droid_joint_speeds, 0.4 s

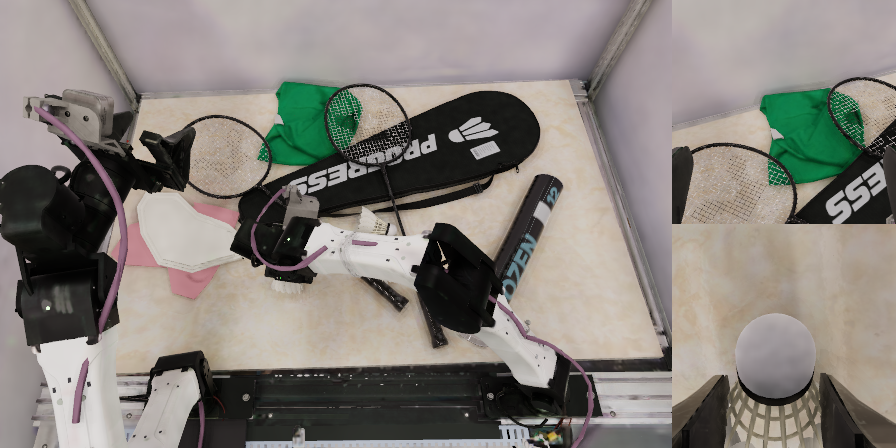R joints 67 131 109 -49 29 72, 241 146 54, 53 8 -85, -11 -98 -16, 37. L joints 9 44 75 -25 25 0, 256 271 471, 96 -29 8, -28 -96 -3, 86. Camera -158 20 953, 48 3 -88, 0 -100 -4

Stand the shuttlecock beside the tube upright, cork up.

[0.19, -0.09, -0.42, 0.71, 0.60, -0.41, 0.63, 0.00, 0.00, 0.00, 0.00, 0.00, 0.00, 0.00]
